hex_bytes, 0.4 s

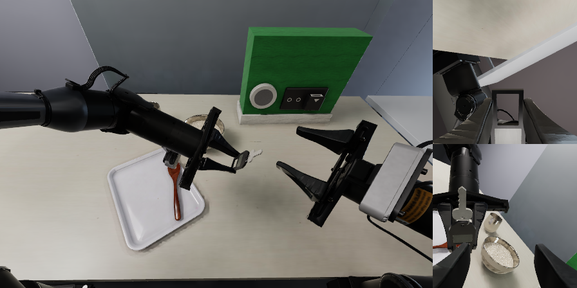R 129 212 197, -78 1 63, 54 -51 67, 57. L 32 285 233, 89 45 -13, 34 -44 83, 27. Camera 459, 1 71 70, 100 -2 0

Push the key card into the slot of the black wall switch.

80171281593881481D6A480D7FD80180380E803FFF
